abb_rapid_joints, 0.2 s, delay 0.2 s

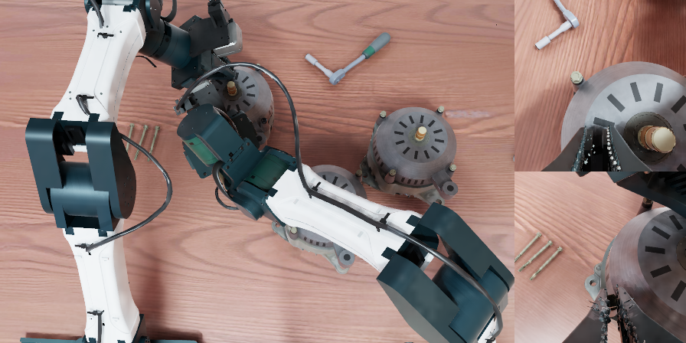R joints 54 113 80 -7 17 13, 362 151 146, 68 41 -61, 53 -85 2, 8. L joints -3 129 117 -71 42 79, 458 127 154, 7 -66 -75, -99 -11 0, 6. Camera -3 1 921, 35 8 -93, 5 -100 -7
T_ROB_R: MoveAbsJ [54.1,112.7,80.1,-7.2,17.3,13.1], vmax, fine, tool0;
T_ROB_R: g_MoveTo 7.7;
T_ROB_L: MoveAbsJ [-3.1,128.9,116.5,-70.8,42.0,79.0], vmax, fine, tool0;
T_ROB_L: g_MoveTo 6.1;

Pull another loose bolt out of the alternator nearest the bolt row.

T_ROB_R: MoveAbsJ [54.1,109.6,86.9,-14.9,17.2,13.3], vmax, fine, tool0;
T_ROB_R: g_MoveTo 2.6;
T_ROB_L: MoveAbsJ [-3.2,131.8,115.5,-70.9,40.5,79.1], vmax, fine, tool0;
T_ROB_L: g_MoveTo 5.2;
